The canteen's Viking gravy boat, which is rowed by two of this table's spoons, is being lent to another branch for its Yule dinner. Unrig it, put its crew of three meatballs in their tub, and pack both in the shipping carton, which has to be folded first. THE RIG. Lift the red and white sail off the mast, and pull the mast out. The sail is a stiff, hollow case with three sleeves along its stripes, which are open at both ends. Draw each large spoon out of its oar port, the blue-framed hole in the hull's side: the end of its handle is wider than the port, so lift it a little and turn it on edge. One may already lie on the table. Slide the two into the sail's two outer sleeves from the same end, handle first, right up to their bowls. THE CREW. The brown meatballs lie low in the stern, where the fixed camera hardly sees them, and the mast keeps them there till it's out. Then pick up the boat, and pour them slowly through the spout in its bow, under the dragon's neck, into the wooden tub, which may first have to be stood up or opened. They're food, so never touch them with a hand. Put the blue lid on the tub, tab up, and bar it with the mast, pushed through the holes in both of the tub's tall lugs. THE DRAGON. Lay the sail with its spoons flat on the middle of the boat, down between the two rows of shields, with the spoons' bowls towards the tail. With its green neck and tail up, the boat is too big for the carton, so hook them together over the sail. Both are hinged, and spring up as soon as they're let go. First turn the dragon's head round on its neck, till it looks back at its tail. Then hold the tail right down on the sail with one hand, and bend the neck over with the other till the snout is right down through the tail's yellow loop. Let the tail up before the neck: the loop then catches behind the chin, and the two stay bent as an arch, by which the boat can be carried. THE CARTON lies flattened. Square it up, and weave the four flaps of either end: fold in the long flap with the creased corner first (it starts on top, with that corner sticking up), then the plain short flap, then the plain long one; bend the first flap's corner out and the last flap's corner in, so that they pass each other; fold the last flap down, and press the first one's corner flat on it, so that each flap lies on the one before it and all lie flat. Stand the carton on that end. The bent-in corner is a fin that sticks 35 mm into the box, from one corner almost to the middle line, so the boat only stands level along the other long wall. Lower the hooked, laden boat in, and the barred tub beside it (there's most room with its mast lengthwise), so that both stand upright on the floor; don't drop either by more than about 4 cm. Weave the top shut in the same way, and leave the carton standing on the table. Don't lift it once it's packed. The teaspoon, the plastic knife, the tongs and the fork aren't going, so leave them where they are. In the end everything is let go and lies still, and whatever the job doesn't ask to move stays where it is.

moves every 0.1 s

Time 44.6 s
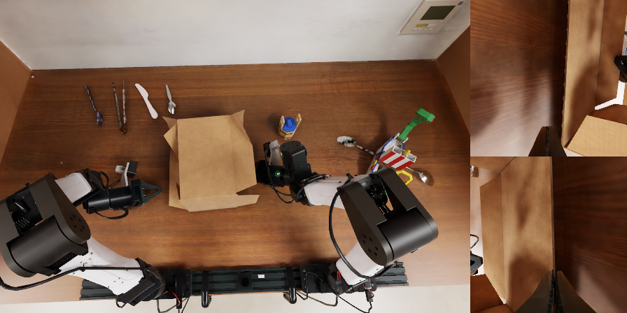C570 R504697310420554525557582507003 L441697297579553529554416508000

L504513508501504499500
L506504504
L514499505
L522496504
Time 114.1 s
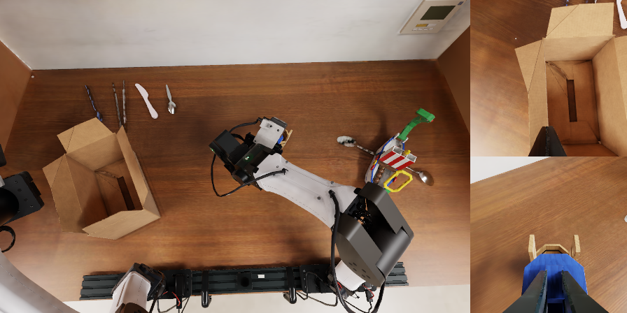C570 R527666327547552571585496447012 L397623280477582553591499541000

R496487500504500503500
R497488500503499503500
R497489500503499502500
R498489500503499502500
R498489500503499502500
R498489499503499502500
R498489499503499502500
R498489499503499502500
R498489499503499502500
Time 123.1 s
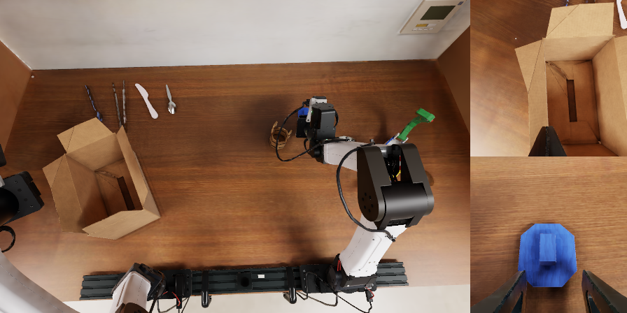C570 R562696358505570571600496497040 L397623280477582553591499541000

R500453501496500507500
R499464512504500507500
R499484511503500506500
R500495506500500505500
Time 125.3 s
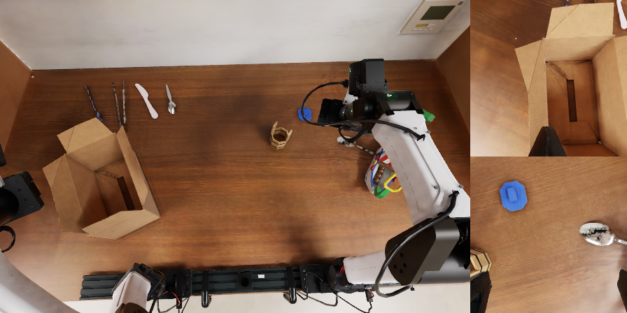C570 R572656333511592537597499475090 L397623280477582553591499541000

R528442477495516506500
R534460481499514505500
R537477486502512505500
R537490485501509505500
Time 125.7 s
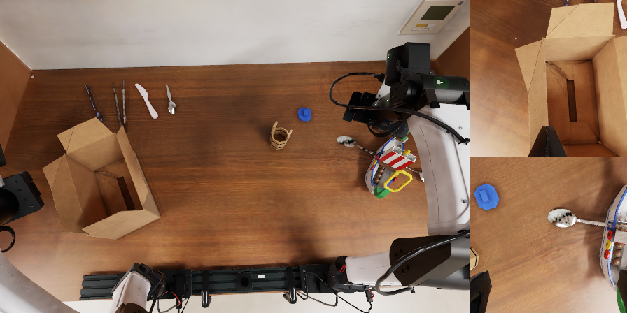C570 R584644326515594531592498461090 L397623280477582553591499541000

R536496484500507505500
R534500483500504504500
R533505482500503504500
R533507483500502505500
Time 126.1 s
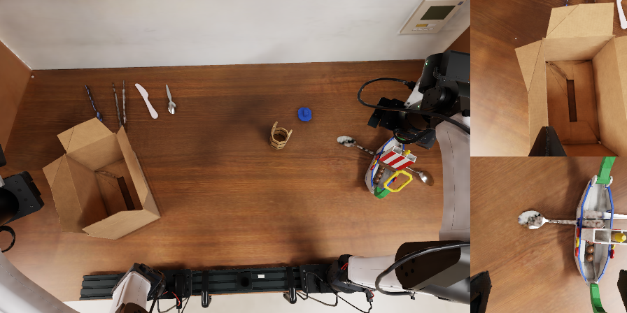C570 R598644320518594529588498453090 L397623280477582553591499541000

R534507485501502505500
R531506486501502505500
R519504491501500504500
R515503494502499504500
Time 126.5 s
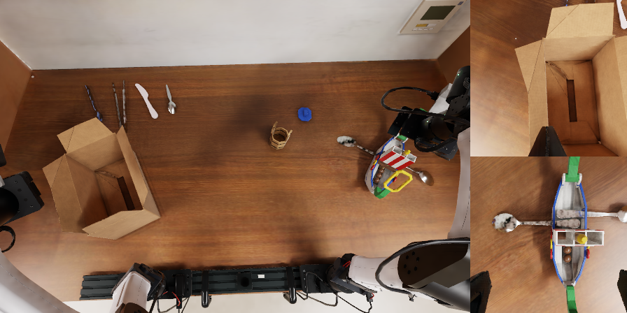C570 R608646315519594527586498449090 L397623280477582553591499541000

R513502495503499504500
R515503494502500505500
R512502495502500505500
R509502497502500504500
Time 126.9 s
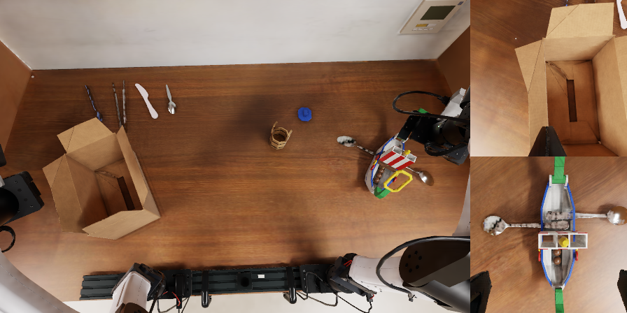C570 R614647312519594527585498447090 L397623280477582553591499541000

R507502499502500504500
R506503499502500504500
R506504499502500505500
R506504499502500505500
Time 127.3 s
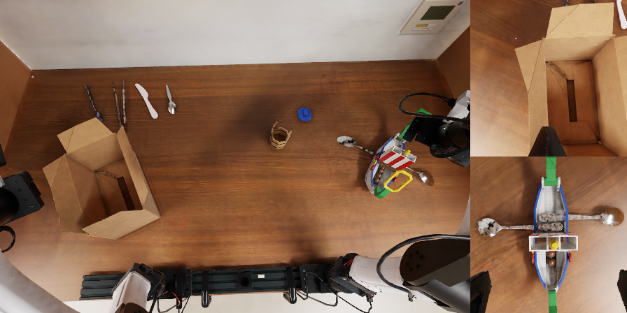C570 R617647311520594528585498447090 L397623280477582553591499541000

R505504499502500505500
R503504501502500505500
R500504502502500505500
R499504502502499505500
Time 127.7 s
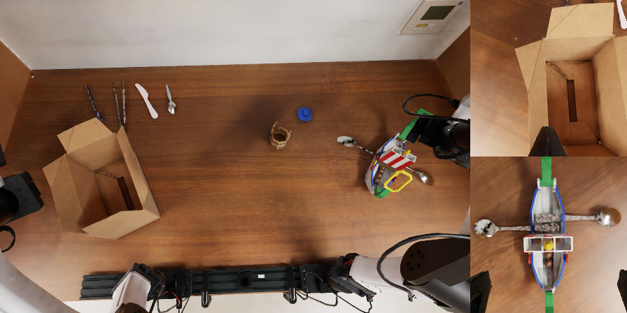C570 R618647311520594528584498446090 L397623280477582553591499541000

R499504502502499505500
R499504502502499505500
R499504502502500505500
R498504502502500505500
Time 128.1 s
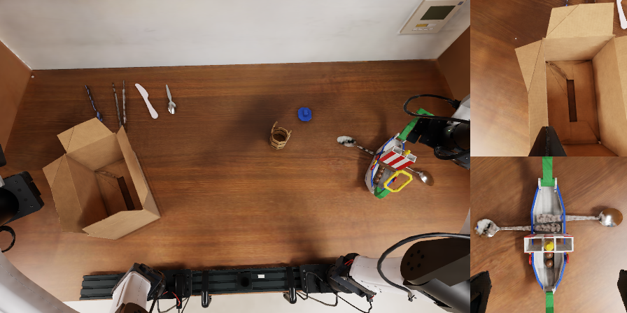C570 R618647311519594528585499447090 L397623280477582553591499541000

R498503502501500504500
R498503502501500503500
R499502502501500503500
R499503502501500503500
R499502502501500503500
R499502502501500503500
R499502502501500503500
R499502502501500503500
R499503502501500503500
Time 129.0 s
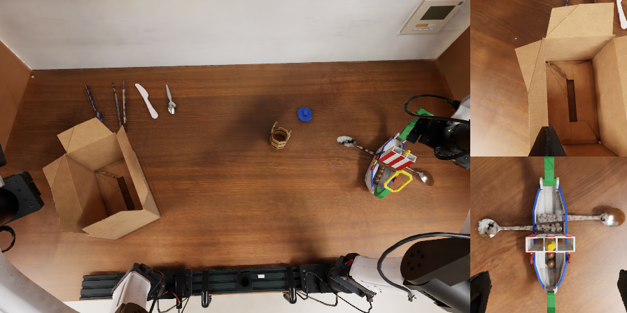C570 R618647311518594529585501447090 L397623280477582553591499541000

R499502502
R500502501
R500502501
R500502501
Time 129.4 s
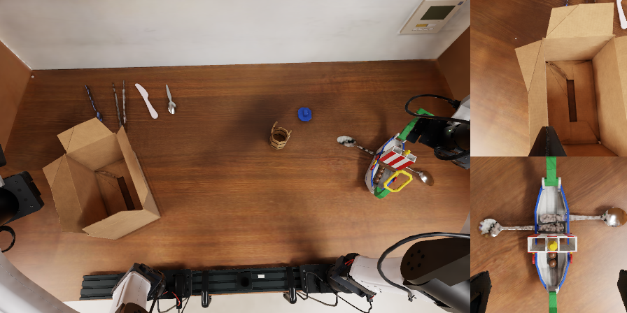C570 R618647311517594530585502447090 L397623280477582553591499541000

R501517503499500502500
R503532504498501502500
R502535502496501503500
R501539502495501504500
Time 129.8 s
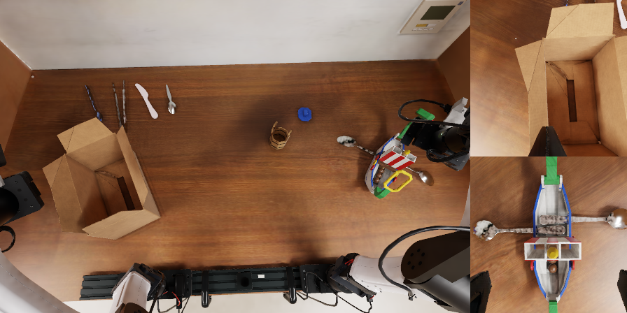C570 R618655312516594529585502447090 L397623280477582553591499541000

R503538504496500503500
R501534502496500503500
R501530501496500503500
R501526502497501503500
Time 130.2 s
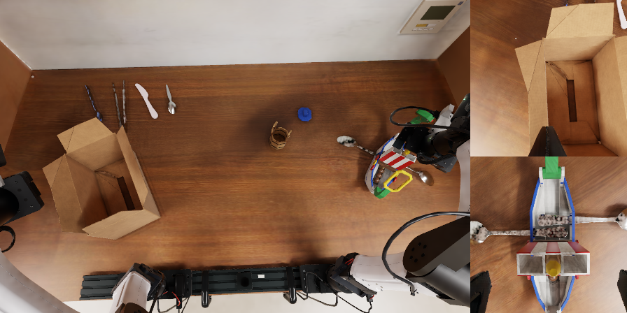C570 R619663313515595528585502447090 L397623280477582553591499541000

R501525502497501503500
R500520500497501503500
R500517500497500503500
R501515501498500502500
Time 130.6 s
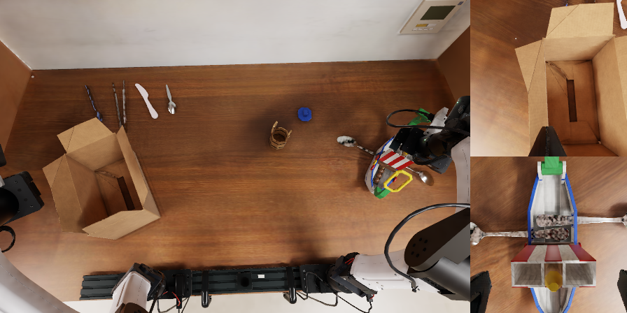C570 R620668314514595526585502447090 L397623280477582553591499541000

R501517501498500502500
R500518500497501502500
R500517500497501503500
R500517500497501503500
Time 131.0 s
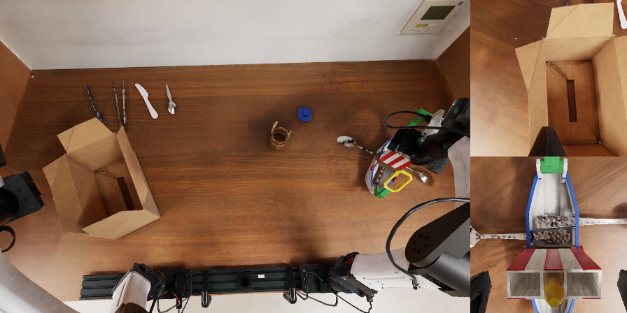C570 R620671314514596525585502447090 L397623280477582553591499541000

R500514500498500502500
R500512500
R500509499
R499508499
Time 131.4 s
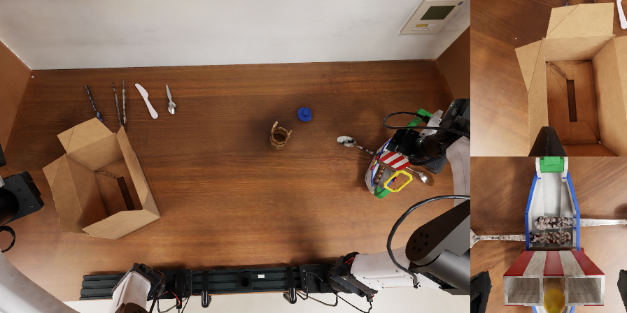C570 R620672315514596525585502447090 L397623280477582553591499541000

R499508499
R499508499
R500508500
R500508500
R500508500
R500508500
R500507500
R499506499
R500503500
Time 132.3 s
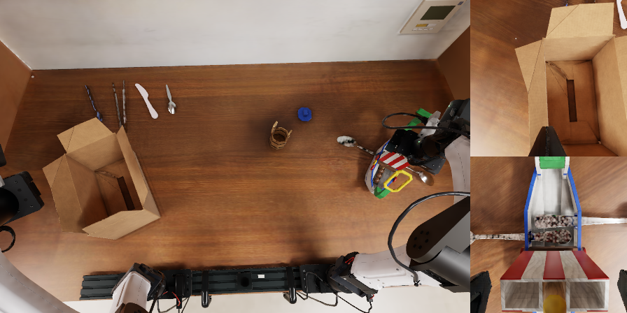C570 R620674314513596524585502447090 L397623280477582553591499541000

hold
hold
hold
hold
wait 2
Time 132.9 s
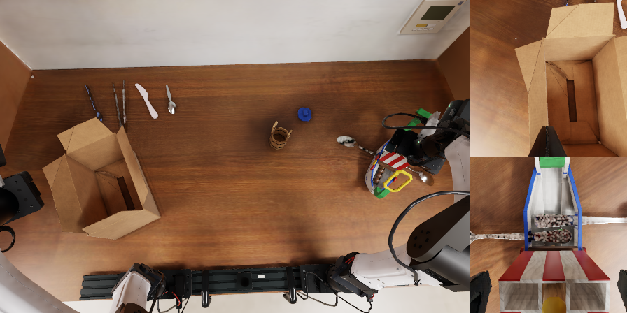C570 R620674314512596524585502447090 L397623280477582553591499541000

R500500500500500500495
R500500500500500500495
R500500500500500500493
R500500500500500500493
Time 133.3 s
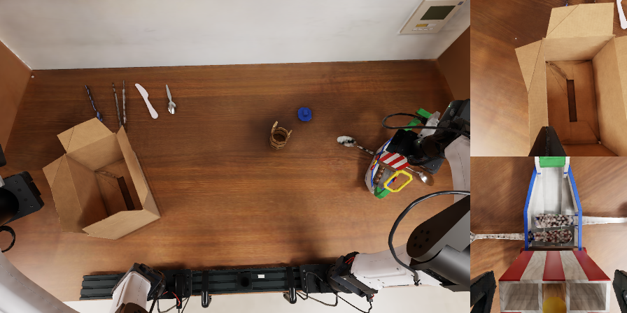C570 R620674314512596524585502447082 L397623280477582553591499541000

R500500500500500500493
R500500500500500500493
R500500500500500500493
R500500500500500500493
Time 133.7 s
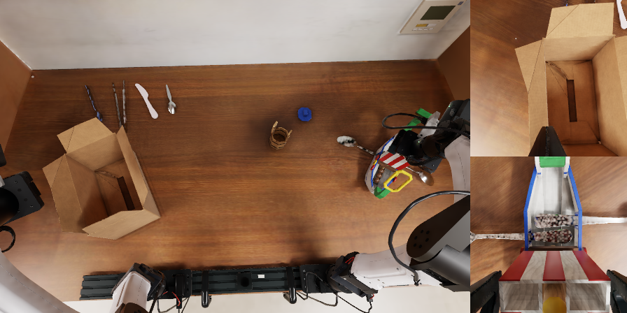C570 R620674314512596524585502447071 L397623280477582553591499541000

R500500500500500500493
R500500500500500500493
R500500500500500500493
R500500500500500500493
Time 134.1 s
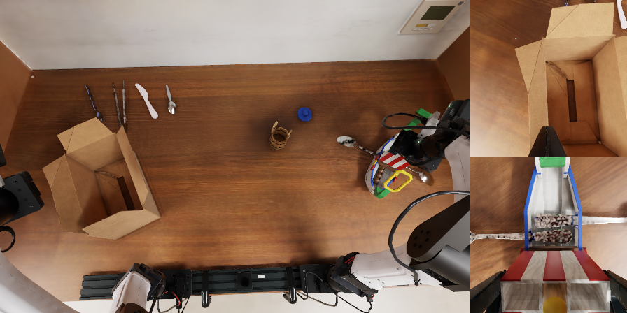C570 R620674314512596524585502447066 L397623280477582553591499541000

R500500500500500500495
R500500500500500500506
hold
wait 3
R500492500 L512501508500502500540
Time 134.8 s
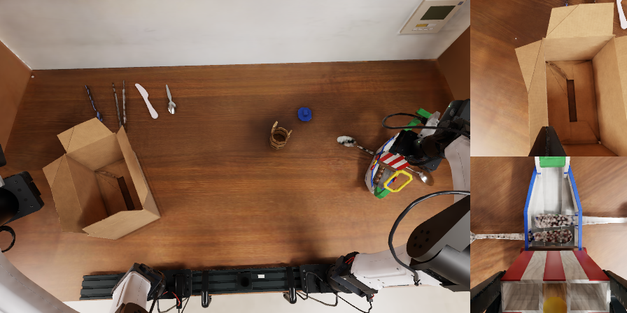C570 R620674314512596524585502447066 L397623281477582553591499541008

R500485500 L525502516500503500540
R500478500 L533504521500503500540
R502471503 L534504520500501500540
R502469504 L532505519499499500540
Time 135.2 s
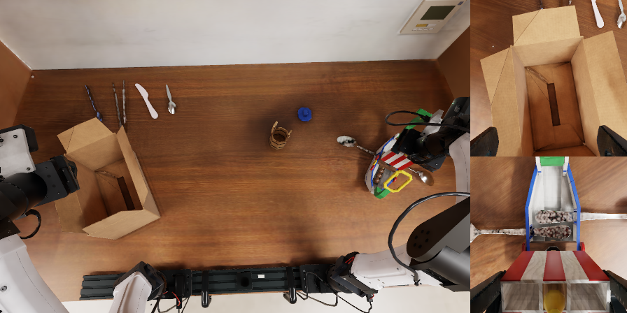C570 R620671314511597522585503447066 L409623289482581556595499532075

R502468504 L531506519499498500522
R503467504503500498500 L530506519499497500507
R502465504503500498500 L529505518499496500500
R502465504503500498500 L527505519499496501500
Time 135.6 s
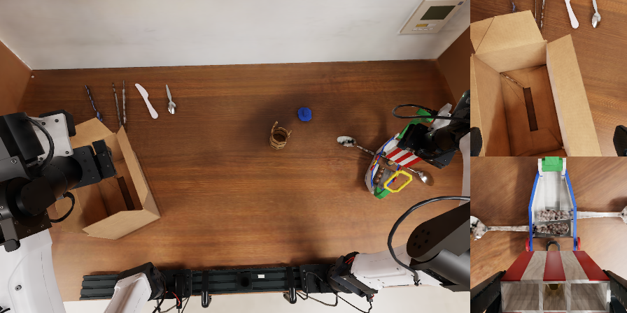C570 R619664314510597521585503447066 L423624296486581556596498526089

R503465504503500498500 L527507521498497501500
R503466504503500498500 L527507523498497501500
R503468504503500498500 L527505523499497501500
R502466504503500498500 L527502524501497501500
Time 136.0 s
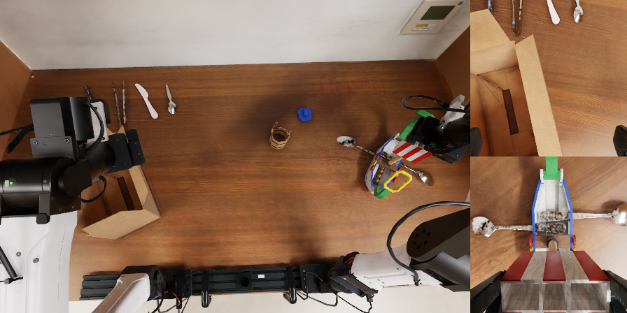C570 R620655314511597522585502447066 L435628303489584553597499523089

R502464503 L528498525502498501500
R502461504 L529497525502498501500
R494463504505497497500 L530499525501498498500
R485467505508495496500 L531502524500498495500
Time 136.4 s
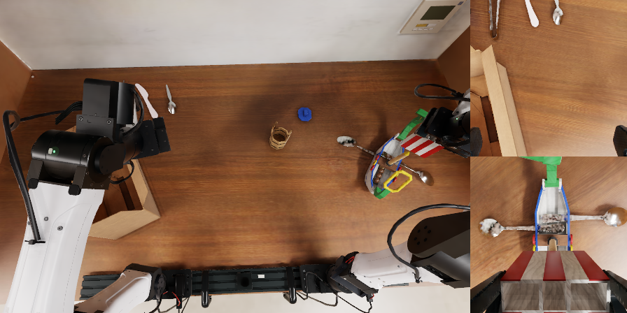C570 R620647314512597523585503447066 L446630311491585552598498520089

R478468503509493495500 L532503523500498493500
R466469502512489493500 L535505521498498489500
R458475501515486491500 L538508519497498485500
R461484499512487493500 L534507516497498485500
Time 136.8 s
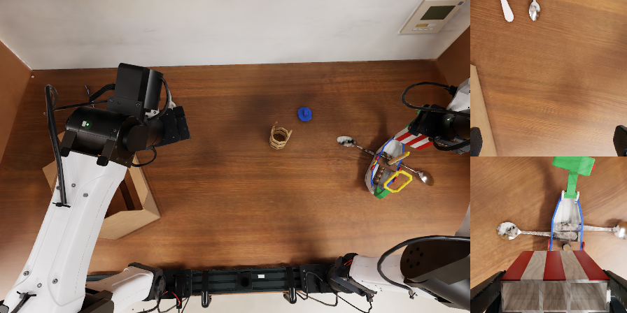C570 R611641316515592536590502456066 L456634317499588548597489522089

R459489498512486493500 L537509514496498483500
R457492500513485492500 L540509514495498480500
R464492498510488494500 L533507511496499484500
R463490497510488493500 L534509511495499482500
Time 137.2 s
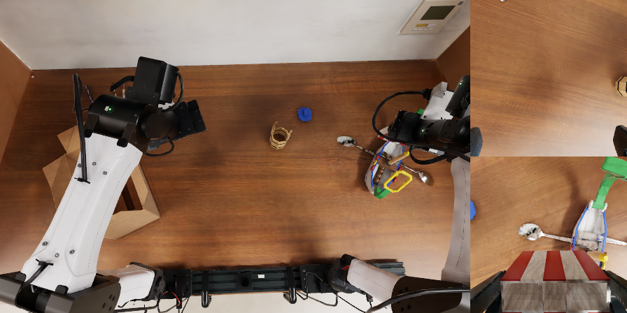C570 R600640317515586549595501469066 L466638321512589543593475525089

R461490499513487492500 L538509512495499481500
R467492497510489493500 L532507510496499484500
R467490495511489492500 L535509509494500483500
R465491498513488491500 L538509511494499481500
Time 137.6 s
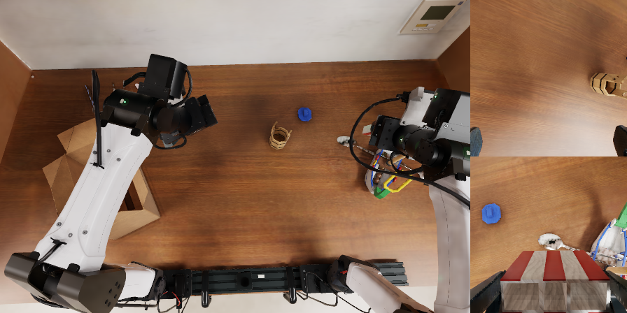C570 R588640319512578562598499482066 L475642324526588540588461528089

R469493496509490492500 L533508509495500484500
R469492495510490492500 L536511508493500483500
R467492498513489490500 L539512509493500481500
R472494496510491492500 L533512506493500484500
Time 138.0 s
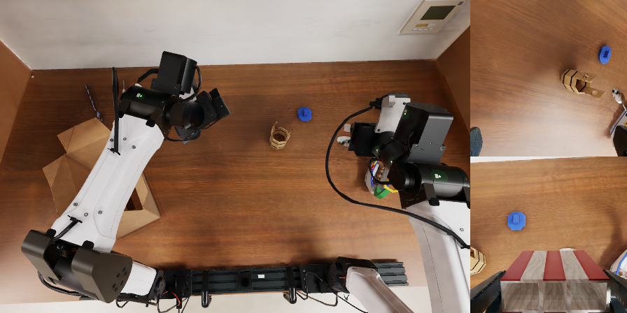C570 R576639319508569572600493496066 L485645329541583537579448531089

R472495495510491491500 L534516504491500483500
R468496498513490490500 L537518505490500482500
R473497496510492492500 L532518502490501485500
R473499495510492491500 L521517496490501491500
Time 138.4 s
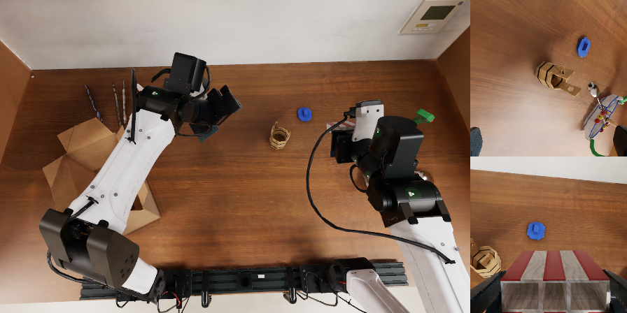C570 R565640320502560580599486507066 L494648332553578532570438535089

R470499497513491491500 L511509495494501495500
R474500496510492492500 L507505496497501497500
R475503495510492491500 L506506497498501498500
R471503497513491491500 L505506497
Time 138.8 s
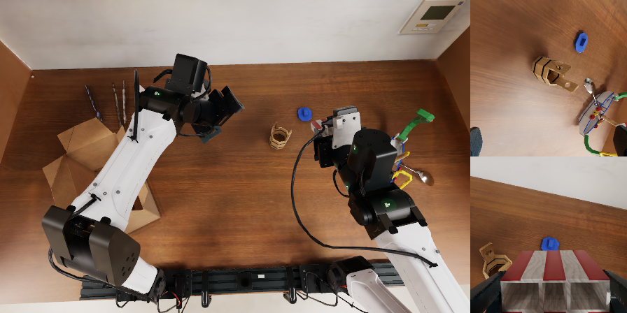C570 R554641321496549587596478517066 L495649331556577531568436537089

R474503496511492492500 L504506497
R474506495510492491500 L504505497
R470505497513491491500 L504505497
R474506497510492491500 L504505497
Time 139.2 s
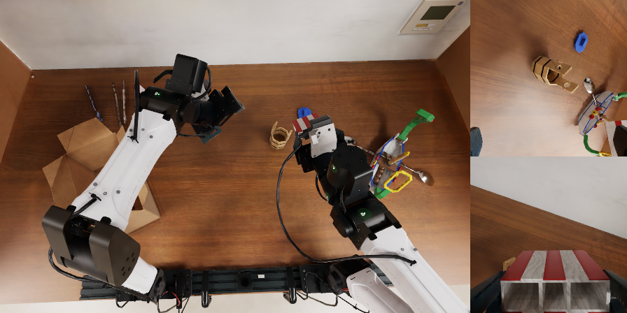C570 R543643321487537592592469525066 L495649331556577531568436537089

R473512497508492490500 L504505497
R469512499511491490500 L504505497
R473511498509492491500 L504504497
R473515497508491489500 L503503498
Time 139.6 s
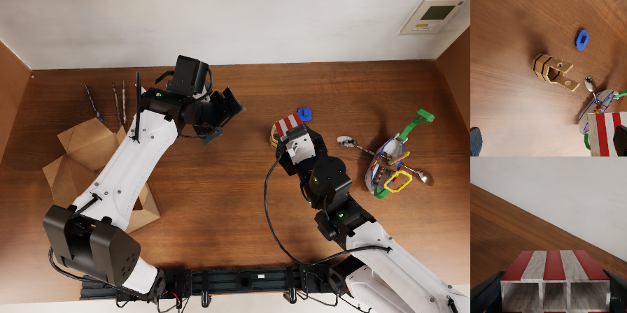C570 R533646322478527594586459531066 L496650330556577530568436537089

R469512497511490490500 L501502499
R472511497509491491500
R471516496507491490500
R470511497509491491500
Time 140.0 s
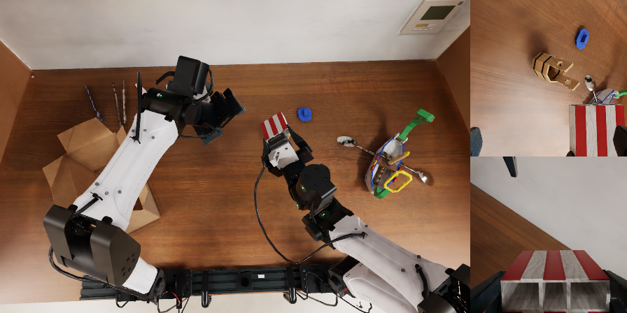C570 R523649322470517594579450535066 L496650330557577529568436537089

R469511497509490491500
R480511496505493492500
R482507496504494494500
R481503496505494496500
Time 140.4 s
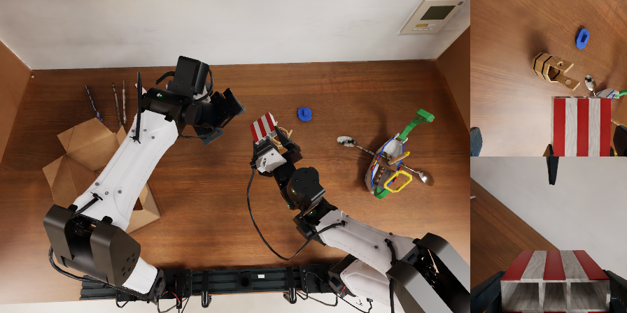C570 R517652323465513593573442536066 L496650330557577529568436537089

R480503496505493496500
R482503496504494496500
R484501496504494497500
R485500496504495498500
